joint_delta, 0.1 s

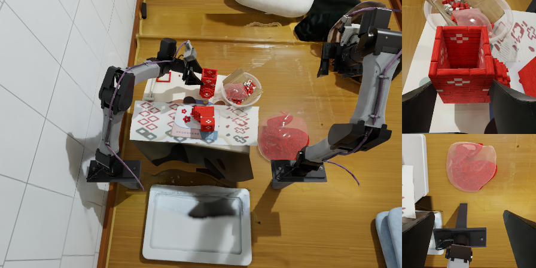R joints -12 85 110 -88 -6 -9, 271 -445 304, 46 1 -89, -1 -100 -2, 87. L joints -28 132 95 3 67 24, 408 18 103, -13 -97 -22, -99 11 12, 62. Camera -240 6 991, 38 2 -92, 0 -100 -2

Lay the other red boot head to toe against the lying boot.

L489403492417427466483
